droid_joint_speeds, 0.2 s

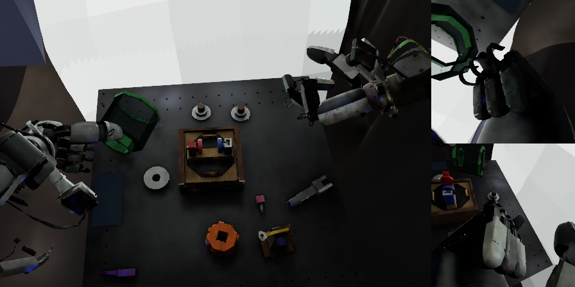R joints -23 -82 125 74 -79 70, 614 -172 154, 89 22 -41, 43 -71 55, 45, tips 39 106 68, 42 36 74, 23 74 2, 36 73 -13, 47 71 -29. L joints 26 -62 84 29 39 -65, 562 217 67, 61 -72 -33, 35 62 -70, 73, tips 32 -122 79, 30 -23 83, 25 -73 17, 41 -70 5, 56 -67 -8. Camera 160 47 690, 50 -6 -86, -13 -99 0

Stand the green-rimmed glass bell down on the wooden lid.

[0.00, 0.00, 0.00, 0.00, 0.00, 0.00, 0.48, 0.000, 0.000, 0.000, 0.000, 0.000, 0.000, 0.000, 0.000, 0.000, 0.000, 0.000, 0.000, 0.000, 0.000, 0.000, 0.03, -0.08, 0.02, 0.04, 0.00, -0.08, 0.16, 0.000, 0.000, 0.000, 0.000, 0.000, 0.000, 0.000, 0.000, 0.000, 0.000, 0.000, 0.000, 0.000, 0.000, 0.000]
